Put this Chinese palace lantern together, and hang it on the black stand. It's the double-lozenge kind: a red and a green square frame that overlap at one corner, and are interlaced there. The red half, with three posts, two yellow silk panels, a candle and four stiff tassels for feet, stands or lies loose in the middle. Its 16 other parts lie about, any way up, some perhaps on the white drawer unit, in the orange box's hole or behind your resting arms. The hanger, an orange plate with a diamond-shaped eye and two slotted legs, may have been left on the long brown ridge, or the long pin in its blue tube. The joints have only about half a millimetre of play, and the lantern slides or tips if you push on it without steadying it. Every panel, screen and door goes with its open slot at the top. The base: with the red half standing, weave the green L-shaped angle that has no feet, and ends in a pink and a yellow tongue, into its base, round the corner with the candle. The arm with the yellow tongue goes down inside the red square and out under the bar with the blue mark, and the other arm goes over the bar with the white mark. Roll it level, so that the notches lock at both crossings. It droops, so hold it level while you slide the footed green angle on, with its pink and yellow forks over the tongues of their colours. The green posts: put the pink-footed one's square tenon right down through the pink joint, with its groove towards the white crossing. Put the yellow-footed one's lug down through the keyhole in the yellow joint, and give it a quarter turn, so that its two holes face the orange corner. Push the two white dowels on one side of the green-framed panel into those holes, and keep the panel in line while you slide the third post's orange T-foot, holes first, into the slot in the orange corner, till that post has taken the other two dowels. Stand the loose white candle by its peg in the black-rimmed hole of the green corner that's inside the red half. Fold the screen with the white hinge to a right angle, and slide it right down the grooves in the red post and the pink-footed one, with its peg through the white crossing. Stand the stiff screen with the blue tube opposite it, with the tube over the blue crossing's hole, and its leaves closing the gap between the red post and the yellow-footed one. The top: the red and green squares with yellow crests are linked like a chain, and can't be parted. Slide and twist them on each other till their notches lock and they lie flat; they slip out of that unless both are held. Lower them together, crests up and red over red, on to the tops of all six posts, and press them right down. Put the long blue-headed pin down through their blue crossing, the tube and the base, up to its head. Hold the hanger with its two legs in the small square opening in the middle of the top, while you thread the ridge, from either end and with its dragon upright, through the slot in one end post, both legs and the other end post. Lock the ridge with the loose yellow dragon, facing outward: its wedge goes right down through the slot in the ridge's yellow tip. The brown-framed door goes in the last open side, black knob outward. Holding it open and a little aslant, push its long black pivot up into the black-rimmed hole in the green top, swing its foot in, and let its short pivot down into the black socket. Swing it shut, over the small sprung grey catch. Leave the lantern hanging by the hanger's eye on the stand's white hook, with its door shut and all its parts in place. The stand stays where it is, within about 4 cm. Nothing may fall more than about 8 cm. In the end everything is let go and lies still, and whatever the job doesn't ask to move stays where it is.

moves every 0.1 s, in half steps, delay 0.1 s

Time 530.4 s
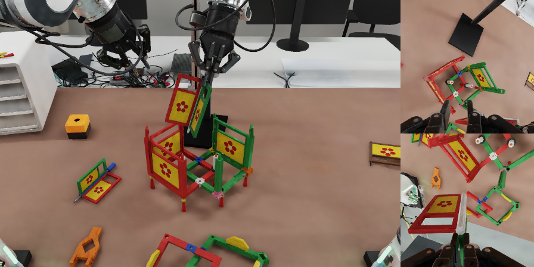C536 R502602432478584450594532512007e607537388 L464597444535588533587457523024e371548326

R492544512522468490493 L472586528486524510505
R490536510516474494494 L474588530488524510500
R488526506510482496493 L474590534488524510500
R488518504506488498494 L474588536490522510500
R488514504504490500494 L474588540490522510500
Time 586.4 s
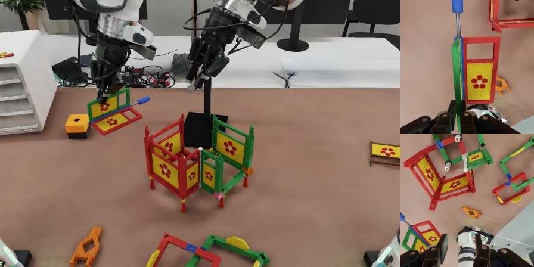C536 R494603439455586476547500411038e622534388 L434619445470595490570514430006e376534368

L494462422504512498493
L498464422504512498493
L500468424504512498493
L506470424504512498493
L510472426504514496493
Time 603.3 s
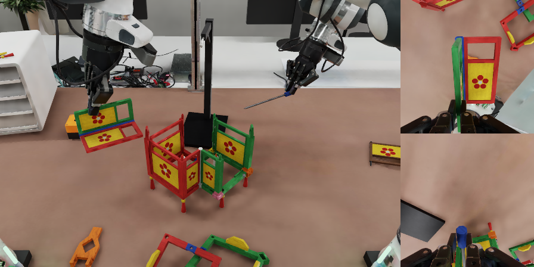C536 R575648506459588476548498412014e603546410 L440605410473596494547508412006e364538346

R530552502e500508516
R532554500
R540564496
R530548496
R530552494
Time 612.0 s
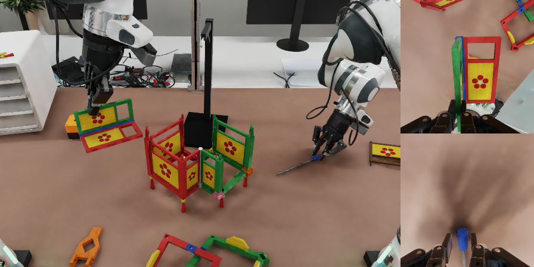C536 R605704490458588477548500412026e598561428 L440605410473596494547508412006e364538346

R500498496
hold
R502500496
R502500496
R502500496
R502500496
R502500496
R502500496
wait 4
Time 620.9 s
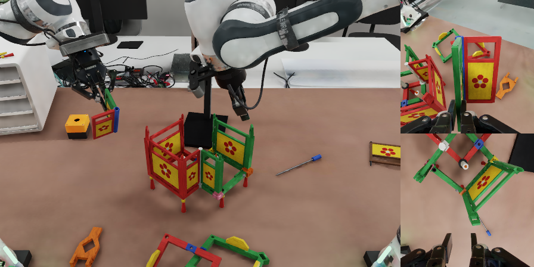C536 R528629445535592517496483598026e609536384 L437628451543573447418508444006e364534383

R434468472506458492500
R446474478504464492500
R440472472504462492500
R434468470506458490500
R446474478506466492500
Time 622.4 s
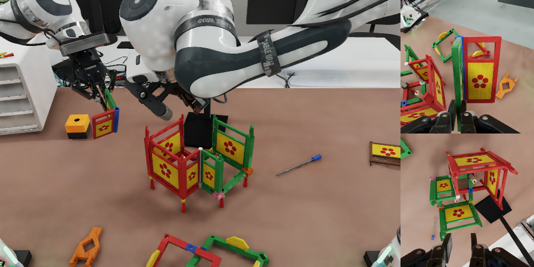C536 R494613429521583552428477566026e596540377 L437628451543573447418508444006e364534383

R414474472514446488500
R414476474514446488500
R416476474514446488500
R420478476516446488500
R424478478516446488500
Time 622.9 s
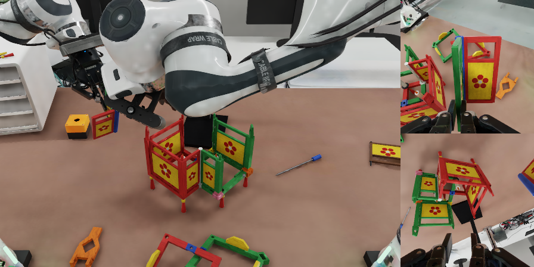C536 R479608425509576565410479537026e592542374 L437628451543573447418508444006e364534383

R428482478518448488500
R430484480518448486500
R434486482518448486500
R436490482520446486500
R442494486520448486500
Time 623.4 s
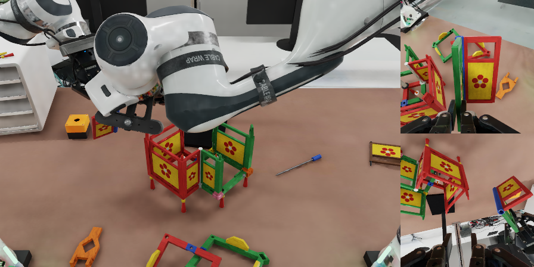C536 R467604422493567574402483505026e591543372 L437628451543573447418508444006e364534383

R450498486522448486500
R460504488522448486500
R468506490522450486500
R482508490514462490500
R492508494514464490500
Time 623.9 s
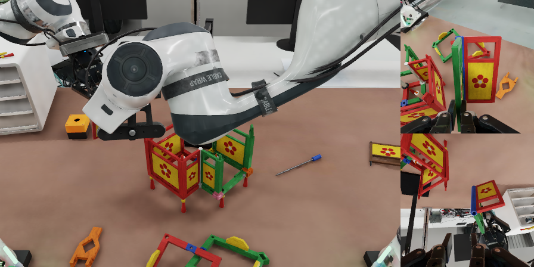C536 R456603422475557579403492475026e590543372 L437628451543573447418507444006e364534383

R496504498512466490500
R498504500514464490500
R502506502514464490500
R504508502514464490500
R508510502514464490500
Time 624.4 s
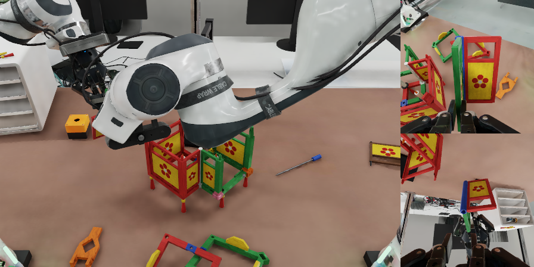C536 R451603423463549579409500457026e591542373 L436628451543573447418507444006e364534383

R514508498508472492500
R518506494504482494500
R522504490500488496500
R520502486498490498500
R518502486498492498500
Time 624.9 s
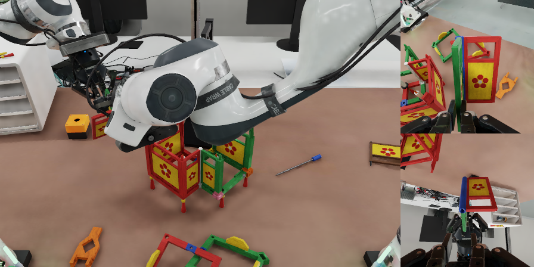C536 R450604424457545578414506449026e593541374 L436628451543573447418507444006e364534383

R518502486496492498500
R518502490498494498500
R516502494
R510502496
R504502498
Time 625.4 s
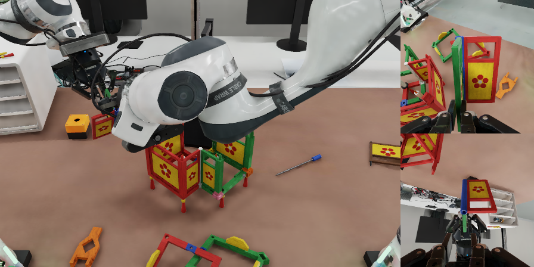C536 R452604423454546576416506446026e596540374 L436628451543573447418507444006e364534383

hold
R494500500
R492500502
R494500502
R494500502
R494500502
R494500502
R494500502
R494500502
R482510518
R472520534
R462528546
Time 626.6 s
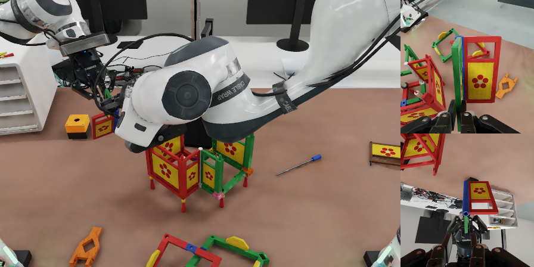C536 R453604423454547576416506446026e596540375 L436628451543573447418507444006e364534383

R456530550498500500500
R460524538
R464518532
R468514524
R472512522
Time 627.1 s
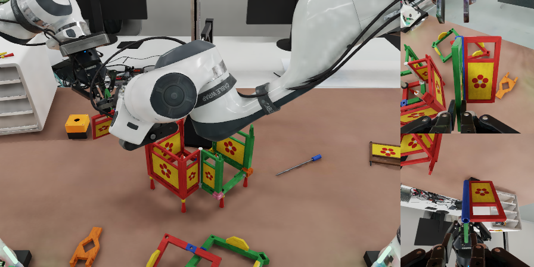C536 R448609431455547576416506446026e590543376 L436628451543573447418507444006e364534383

R474510520
R478508518
R480508516
R480508516
R480508516
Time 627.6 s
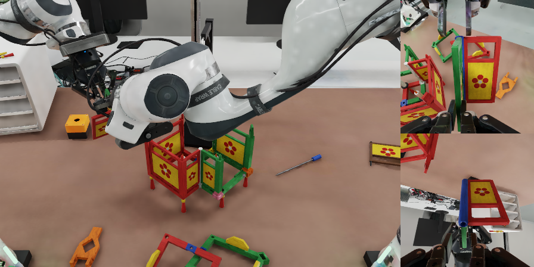C536 R445611434455547576416506446026e587545377 L436628451543573447418507444006e364534383

R482508514
R486504508
R488502504
R490500502
R490500500
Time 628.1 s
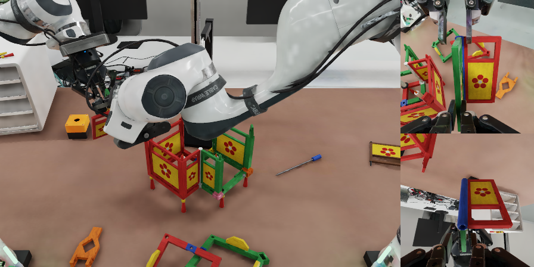C536 R444612436455547576416506446026e585546377 L436628451543573447418507444006e364534383

R492500500
R492500500
R496502500
hold
R500502496
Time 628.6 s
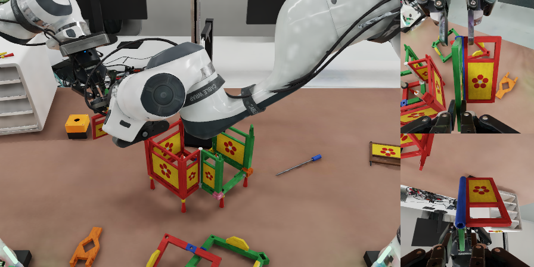C536 R443612437454547575416506446026e585546377 L436628451543573447418507444006e364534383

R500500496
R502500496
hold
hold
hold
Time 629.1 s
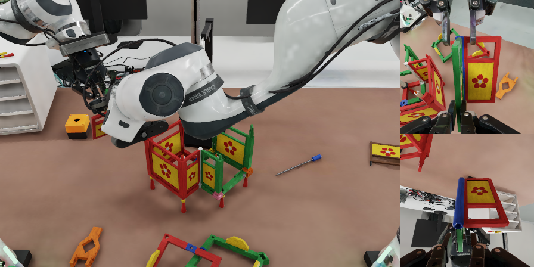C536 R442612436454547575416506446026e585546377 L436628451543573447418507444006e364534383

R506500502
R506500502
R506500502500502500474
R506500502500502500474
R506500500500502500475
R506500500500502500489
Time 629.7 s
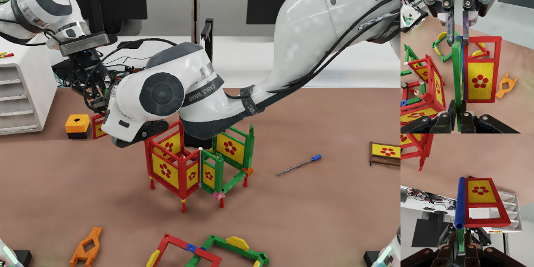C536 R443612437455547575416506446009e585546377 L436628451543574447418507444006e364534383

R504500498500500500494
R504500498500500500494
R504500498500500500494
R504500498
R504500498
R504500498
R504500498
R504500498
R504500498
R504500498
R504500498
R504500498
R504500498
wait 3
L500498502500498498514
L500498502500498498514
L500498502500498498514
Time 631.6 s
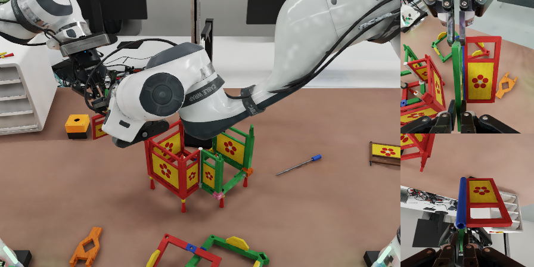C536 R443613436455548576416506446006e585546377 L437628450542574447417507444012e364534383

hold
R498494504
R496492506
R496494506
R496496506
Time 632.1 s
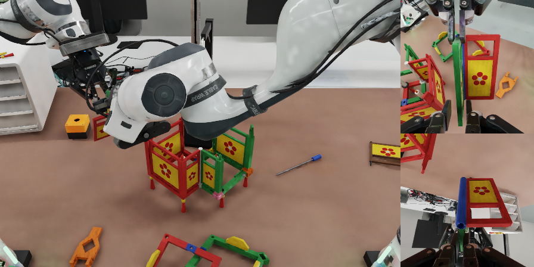C536 R444613436455548575416506446006e586546377 L436628451543574448418508444020e364534383

R496498506
R496498506
R496498506
R496498506
R494498504
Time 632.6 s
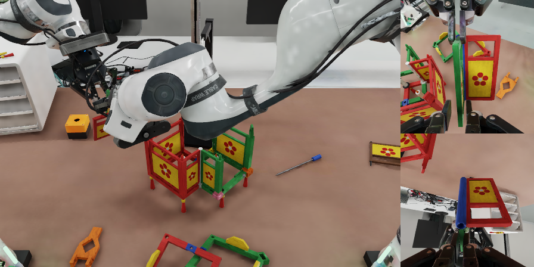C536 R444613436455548575416506446006e586546377 L437628451543573448418508443020e364534383

R494500502 L500502496
R494500502 L500502496
R494500500 L500502498
R494500500
R494500500
R494502500
R496502500
R496504500
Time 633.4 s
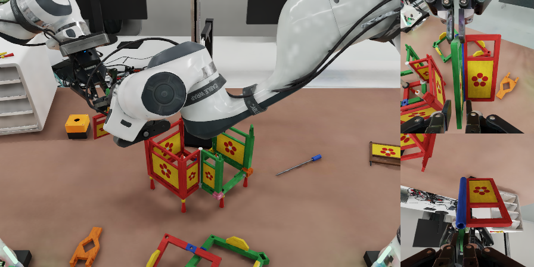C536 R444612436455547576416506446006e586546377 L437628451543573448418508443020e364534383

R496504500
R496504500
R496502500
hold
hold
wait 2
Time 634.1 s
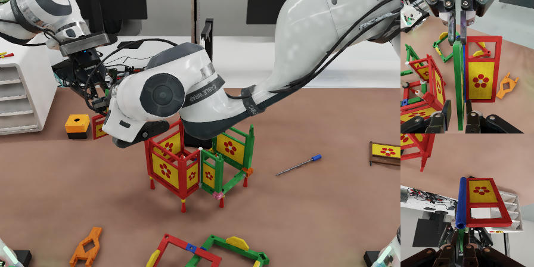C536 R443612436455547576416506446006e585546377 L437628451543573448418508443020e364534383

hold
L490484510
L480468522
L472452532
L464440540
L460436542
L456436542498504504500
R506458504494510500494 L460434536494498520500
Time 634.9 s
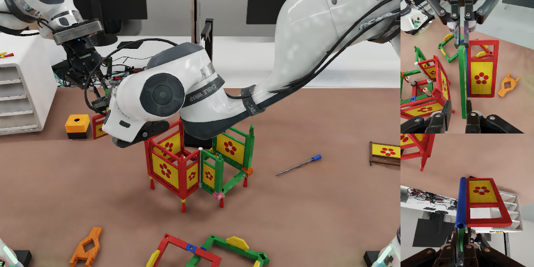C536 R443612437455547576416506446006e585546377 L434620456547572449420511441020e363534383

R510414510490522502494 L464430528490490534500
R520380522486532502494 L470426520486484548500
R530360528484534500494 L474424514486480554500
R546368544480536500494 L480424508488478556500
R558380556478536498494 L484426502490476558500
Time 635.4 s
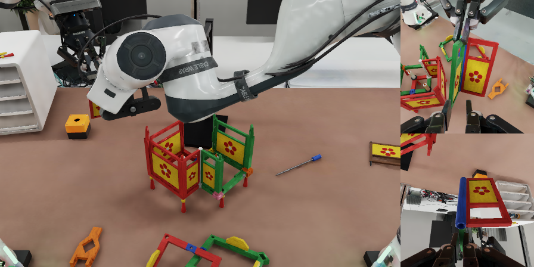C536 R445596441465550579408500460006e585546377 L430606458542575449425496434020e363534383

R562412566480534498494 L486438498492478554500
R562440566480532498494 L486446494494478550500
R560462560482530498494 L486456494496480546500
R560484560482528498494 L484472498498486536500
R560496562482528496494 L482486502498494528500
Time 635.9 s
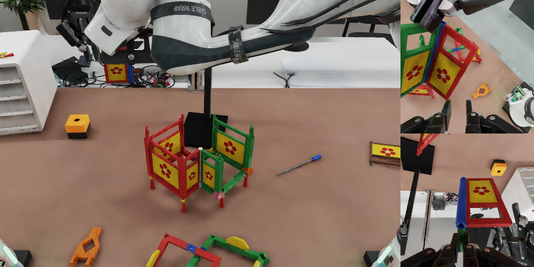C536 R456579454482558580402494482006e586545379 L432594456531581450439477424020e364534382

R558506562482526496494 L480496506500498522500
R558520564482526496494 L478502508500500518500
R556530562482526498494 L480502508500500518500
R556538558482524498494 L480502508500500518500
R554548554484524498494 L486500508500500514500
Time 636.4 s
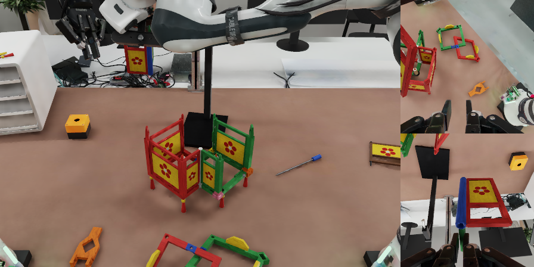C536 R468580468495564576400493500006e586546383 L430593455528582450442473423020e365534382

R554554550484524500494 L494500508500500510500
R554560546484526500494 L500502508
R554570542484526502494 L500504506
R554576538484524502494 L500504502
R554580534484524502494
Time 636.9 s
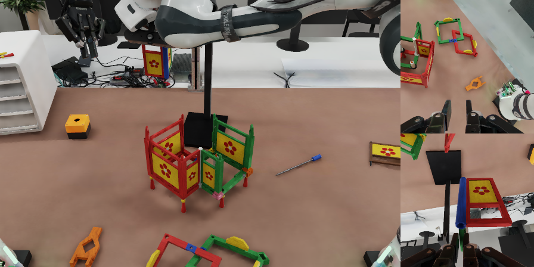C536 R477588480506569572401493515006e585547386 L429593456523583450444470423020e366534384

R554586528484522502494
R552590524484522502494 L498498496
R550590520484522502494 L498498498
R548594516484520504494e504502522 L498498498
R544596514484520504494e502504522 L498498496
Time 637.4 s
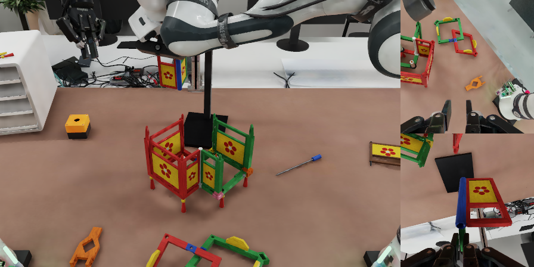C536 R486602488516574566405494530006e583549390 L429593457523583450444469423020e366534384

R542596510484520504494 L498498496
R540598504484520504494 L498498496
R536602498484520506494 L498498496
R534600492486520506494 L498498496
R532602486486520504494 L502486488500494506500
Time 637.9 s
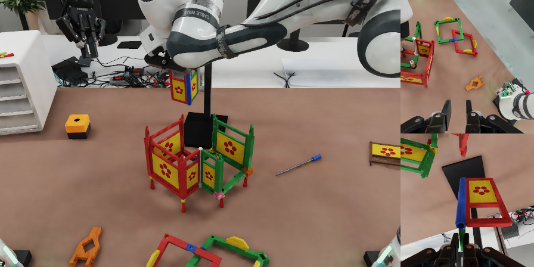C536 R494618493523578558410495542006e582551394 L429593457523583450444469423020e366534384

R532604482484520504494 L506476480500488516500
R530602480484520504494 L510468472500484522500
R528604476484520506494 L516464466502480528500
R528602470486522506494 L520464462504478530500
R524592468486520504494 L518470466504478528500
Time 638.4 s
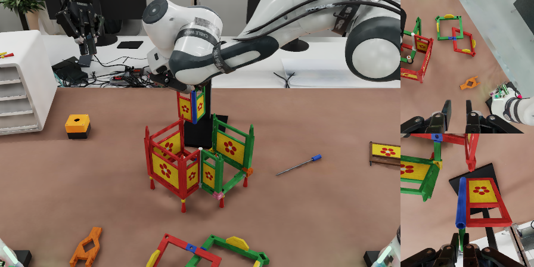C536 R499636493529582550416497554006e579554396 L430589452519585451453464419020e366534382

R522582462486520504494 L522474458506474530500
R516574458486518504494 L524476450506472534500
R512552464490514504494 L530482438508468536500
R508532472492508504494 L534486430510466538500
R506516476492504504494 L538498424512464536500
